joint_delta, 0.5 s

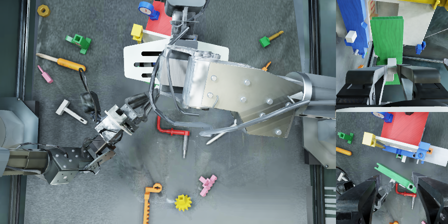R joints -6 17 -26 -23 86 83, 138 3 282, 41 16 -90, 3 -99 -17, 49. L joints -13 18 45 117 73 108, 89 33 155, 71 -70 -5, 11 5 99, 13. Camera 2 -2 719, 8 1 -100, -1 -100 -1

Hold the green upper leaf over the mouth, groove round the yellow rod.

R500500500500500500501 L573511505629485510487
